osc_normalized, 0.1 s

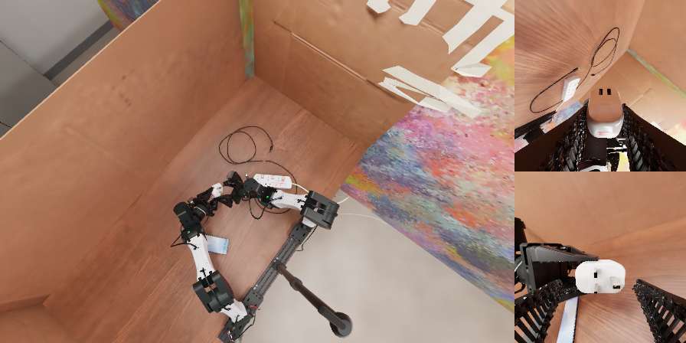R 405 -107 174, 81 50 -31, 31 -80 -52, 96. L 427 -77 171, 12 -92 -38, 69 -20 70, 44. Camera 137 -11 1314, 17 -23 -96, -79 -61 1

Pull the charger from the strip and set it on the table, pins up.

[0.015, 0.010, -0.006, 0.000, 0.000, 0.000, -0.99, 0.000, 0.000, 0.000, 0.003, -0.001, 0.004, 0.48]
